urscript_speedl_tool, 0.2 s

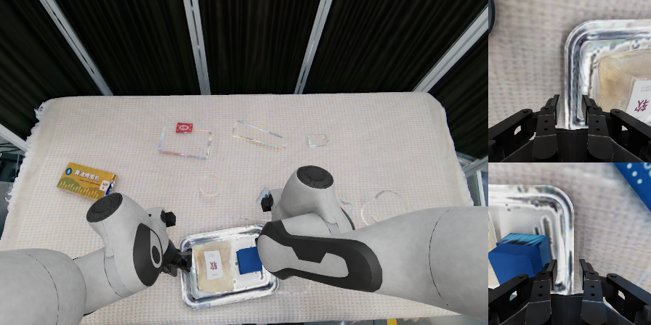R 87 813 97, -15 94 -31, 97 21 16, 28. L -163 813 56, 25 93 -26, 96 -21 17, 28. Camera 857, 1 91 41, 100 -1 0

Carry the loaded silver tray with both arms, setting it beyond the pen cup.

speedl(in_tool([0.010, 0.007, 0.040, 0.00, 0.00, 0.00]), a=5) # right
rq_move(171) # right
speedl(in_tool([0.013, -0.008, 0.038, 0.00, 0.00, 0.00]), a=5) # left
rq_move(171) # left
